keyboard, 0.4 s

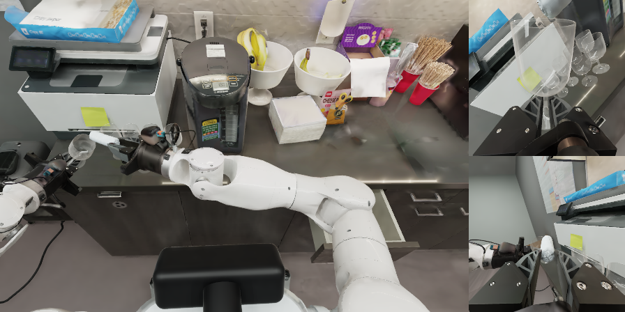R -283 508 428, -92 8 39, 39 25 88, 14. L -419 595 449, 17 36 92, 71 61 -37, 7. Camera 756, 3 79 62, 100 -4 0

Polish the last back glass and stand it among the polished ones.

R> x14 L> d42 f71 w12 k3 q13 l26 x7
